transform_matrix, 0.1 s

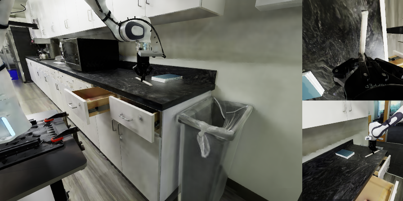R 649 -38 63, -2 2 -100, -96 26 2, 9. Camera 87 -737 248, 63 70 -34, 74 -67 1
matrix: -0.264 -0.964 -0.019 0.649 -0.965 0.263 0.018 -0.038 -0.012 0.023 -1.000 0.063; gripper: 0.009

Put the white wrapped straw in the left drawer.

matrix: -0.230 -0.973 0.006 0.613 -0.973 0.230 0.007 0.004 -0.008 -0.004 -1.000 0.067
